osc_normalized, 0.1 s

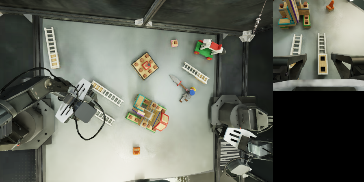R -26 -274 195, -1 0 -100, -34 -94 0, 49. L 61 224 91, -41 -54 -74, -82 57 4, 54. Camera 144 198 711, -3 -24 -97, 1 -97 24

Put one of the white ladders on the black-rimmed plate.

[0.000, 0.000, 0.000, 0.000, 0.000, 0.000, -0.84, 0.009, 0.050, -0.041, 0.046, -0.051, 0.007, -0.98]
